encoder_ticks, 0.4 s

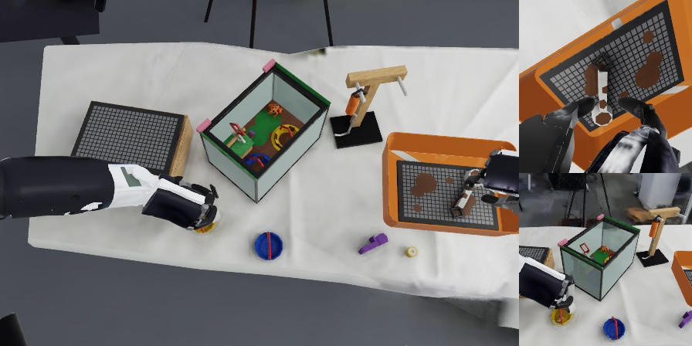R joints -67 -60 93 -47 50 -39 -26, 428 -395 66, 14 13 -98, 45 88 18, 26, tips 20 1 148, 13 50 146, 0 30 93, -13 21 91, -33 33 92. L joints -102 53 -128 -99 -71 10 35, 343 94 79, 19 -43 -88, -82 -56 9, 8, tips 18 19 145, 29 54 135, 28 31 78, 40 30 74, 52 31 72. Camera 143 -19 770, 37 5 -93, 12 -99 0
1290,1363,3102,1518,2612,1602,1753,26,20,1,148,13,50,146,0,30,93,-13,21,91,-33,33,92,883,2655,597,924,1243,2167,2441,8,18,19,145,29,54,135,28,31,78,40,30,74,52,31,72

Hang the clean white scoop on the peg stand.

1290,1363,3102,1518,2612,1602,1753,30,20,2,148,13,50,146,0,30,93,-13,21,91,-33,33,92,869,2632,605,940,1137,2131,2479,0,18,19,146,29,54,135,28,31,78,40,30,74,52,31,72
